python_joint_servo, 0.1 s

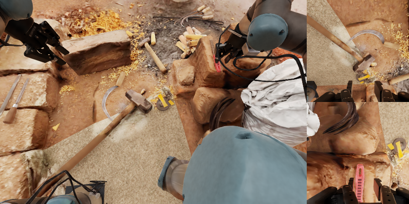R joints 60 -93 99 -103 -86 -27, 509 -373 382, 14 0 -99, 5 100 0, 40. L joints 89 -91 89 -87 -118 94, 478 250 450, -4 -47 -88, 100 -7 0, 43. Camera 87 4 844, 45 -11 -89, -10 -99 7
right.servo_j([1.040, -1.618, 1.728, -1.804, -1.505, -0.477])
right.gripper.move(0.040)
left.servo_j([1.560, -1.580, 1.557, -1.510, -2.061, 1.640])
left.gripper.move(0.043)

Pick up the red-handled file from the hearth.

right.servo_j([1.024, -1.623, 1.739, -1.811, -1.507, -0.466])
